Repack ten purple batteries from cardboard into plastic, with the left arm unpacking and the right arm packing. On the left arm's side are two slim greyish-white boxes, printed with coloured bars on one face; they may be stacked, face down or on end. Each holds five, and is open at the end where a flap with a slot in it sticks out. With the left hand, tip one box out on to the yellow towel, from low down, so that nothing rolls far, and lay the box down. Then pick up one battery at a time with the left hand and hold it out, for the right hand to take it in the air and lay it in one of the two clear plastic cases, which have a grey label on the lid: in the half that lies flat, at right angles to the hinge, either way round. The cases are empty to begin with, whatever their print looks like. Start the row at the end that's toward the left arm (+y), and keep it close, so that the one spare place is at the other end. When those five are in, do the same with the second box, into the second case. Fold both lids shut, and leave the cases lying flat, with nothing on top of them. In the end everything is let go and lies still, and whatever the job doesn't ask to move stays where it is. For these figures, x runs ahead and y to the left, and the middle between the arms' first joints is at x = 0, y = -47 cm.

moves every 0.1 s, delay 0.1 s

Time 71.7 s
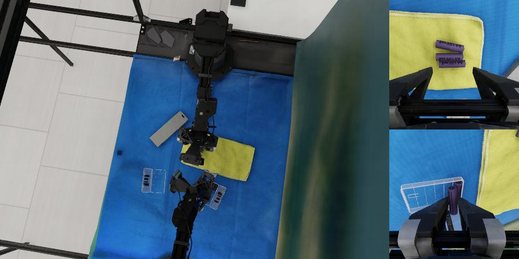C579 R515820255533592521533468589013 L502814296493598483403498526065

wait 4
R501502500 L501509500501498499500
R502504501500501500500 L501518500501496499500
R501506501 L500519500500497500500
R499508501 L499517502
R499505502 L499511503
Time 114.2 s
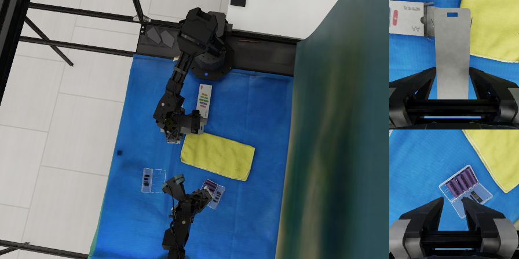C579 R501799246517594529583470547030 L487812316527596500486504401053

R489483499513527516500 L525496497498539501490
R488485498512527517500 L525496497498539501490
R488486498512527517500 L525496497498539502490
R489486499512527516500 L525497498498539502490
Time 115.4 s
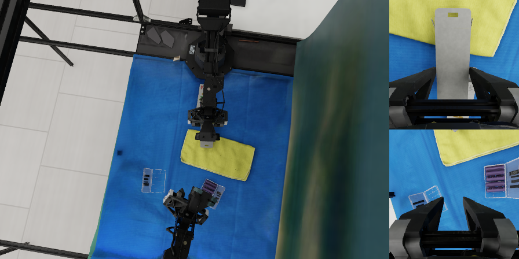C579 R492783251502583556581532450030 L514812317499598482400500507053

R505482512511525519500 L500499479507507501490
R504482512510525519500 L497498477507503500490
R504482512510525519500 L498497479508500499490
R504482512511525519500 L498496483510500498490
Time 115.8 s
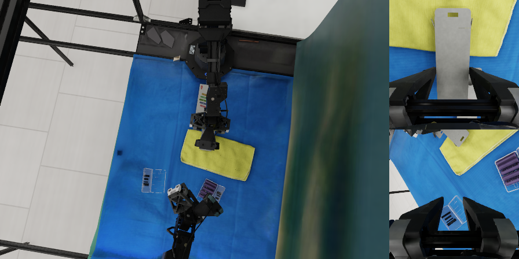C579 R493778255502576565544558431030 L515813312497600494401498515053

R504481513511524518500 L497495485510500498490
R501482512510522517500 L495494487509500499490
R500483511509519514500 L495493490506501499490
R500484511508516512500 L496493494505501499490
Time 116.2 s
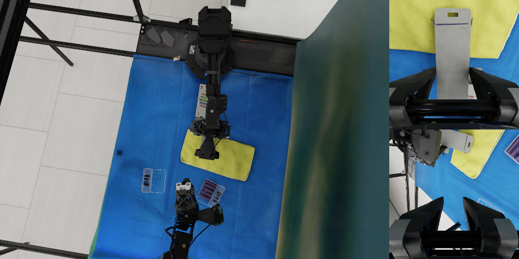C579 R494773259507570571510571430030 L515813310499600507401498515053

R500487509507511508500 L496493498504501499490
R501489507505508505500 L497494502504500499490
R500492504503504501500 L497494504504500499490
R499494503 L499493507504500499490
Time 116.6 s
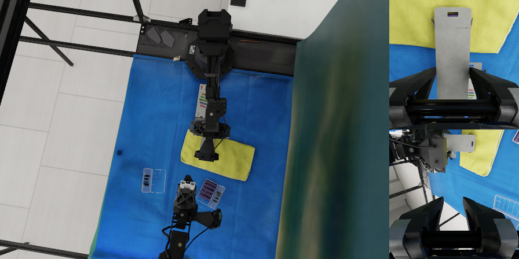C579 R495770261510566574490575434030 L515811312500599515401498515053

R499495503 L499492508503500499490
R500495503 L499490509503500499490
R500496502 L499489510503501499490
R499498502 L499489513504501499490
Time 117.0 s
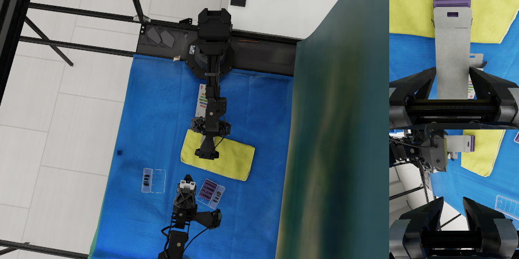C579 R495770261511566575490575435030 L516810316502598521401498515053

R500498501 L499490511
L499490509
L498493504
L498496501
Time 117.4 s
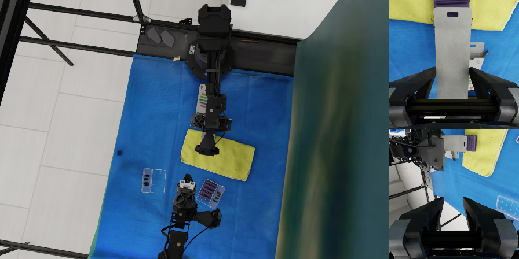C579 R494769262511565575491576436030 L517807320502597525401499515053

L498497499
L498497499
L498497499
L498498498
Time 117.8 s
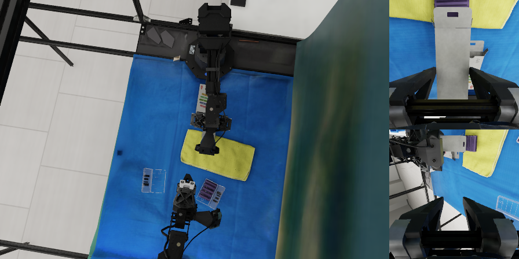C579 R494769262511565575491576436030 L517806320502597524401499515053

L498499499
hold
hold
hold
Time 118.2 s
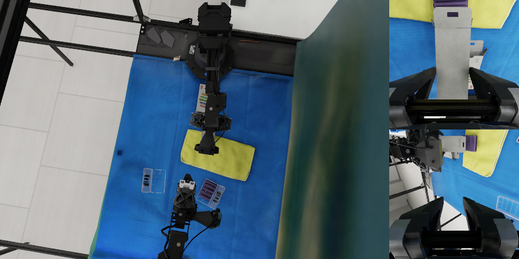C579 R494769262511565575491576436030 L516806320503597524401499515053

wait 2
L502499508493499502490
L504498517487499503490
L517505527478500504490
L530513532471499505490
